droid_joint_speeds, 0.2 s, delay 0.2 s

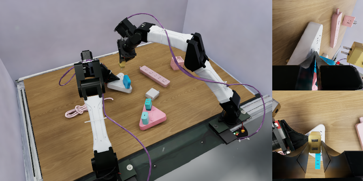R joints 34 138 140 -52 14 38, 503 13 147, 62 13 -78, -6 -97 -22, 25. L joints -13 139 105 -23 47 -36, 489 58 48, 21 -79 -57, 6 -57 82, 0. Camera -342 371 837, 62 -33 -71, -46 -89 1

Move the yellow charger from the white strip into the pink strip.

[-0.03, -0.26, -0.13, -0.17, -0.39, -0.56, 0.85, 0.00, -0.01, 0.00, -0.01, 0.00, 0.00, 1.00]
